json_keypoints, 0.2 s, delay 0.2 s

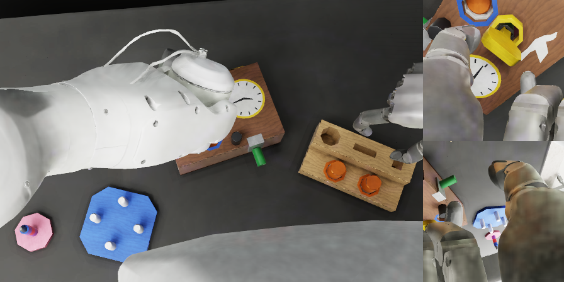R 363 -234 210, -11 13 -98, -77 -64 0, 40, tips -50 -73 198, -47 -119 197, -22 -77 97, -3 -81 92, 17 -86 82. L 471 31 137, -19 12 -97, 98 12 -17, 54, tips -50 71 198, -48 134 198, -17 81 98, 1 83 91, 21 85 83. Camera 196 38 899, 27 -3 -96, -10 -99 0
{"right": {"points": [376.6, -250.4, 328.3, 386.3, -215.0, 210.2, 340.3, -253.7, 210.1], "thumb": [-50.3, -72.9, 197.7], "index": [-47.3, -119.4, 196.8], "middle": [-22.0, -77.0, 96.6], "ring": [-2.7, -80.7, 91.5], "little": [17.0, -86.2, 82.5]}, "left": {"points": [493.5, 16.5, 253.7, 507.0, 35.2, 130.3, 434.8, 26.6, 143.2], "thumb": [-49.8, 70.7, 197.8], "index": [-47.9, 134.3, 197.6], "middle": [-17.4, 80.5, 98.2], "ring": [1.0, 82.6, 91.3], "little": [21.3, 84.9, 83.4]}}

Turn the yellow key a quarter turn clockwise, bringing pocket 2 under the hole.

{"right": {"points": [376.7, -250.4, 328.3, 387.1, -214.5, 210.1, 339.6, -254.4, 210.1], "thumb": [-49.9, -73.7, 197.5], "index": [-47.2, -119.1, 196.7], "ring": [-2.8, -80.8, 91.4]}, "left": {"points": [490.8, 12.8, 227.9, 506.3, 33.1, 104.5, 431.8, 18.0, 116.6], "thumb": [-49.8, 70.8, 197.8], "index": [-47.6, 133.6, 197.6], "middle": [-17.5, 80.6, 98.1]}}
